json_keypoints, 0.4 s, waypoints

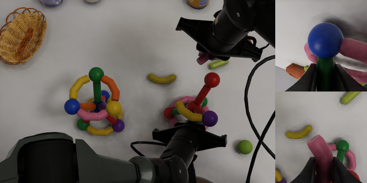R 321 -133 197, 15 9 -98, -33 -94 -13, 16. L 204 -127 47, 62 -39 -68, 17 91 -37, 17. Camera -2 4 805, 36 1 -93, 2 -100 -1
{"right": {"points": [302.6, -143.0, 315.2, 326.5, -115.9, 199.4, 314.9, -149.3, 194.7]}, "left": {"points": [129.3, -80.2, 128.8, 207.0, -109.6, 40.2, 200.7, -143.8, 53.8]}}

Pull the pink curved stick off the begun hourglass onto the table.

{"right": {"points": [358.5, -115.8, 184.2, 376.1, -103.8, 65.7, 366.8, -121.5, 64.2]}, "left": {"points": [129.3, -80.2, 128.7, 205.9, -115.6, 42.6, 201.8, -137.8, 51.4]}}
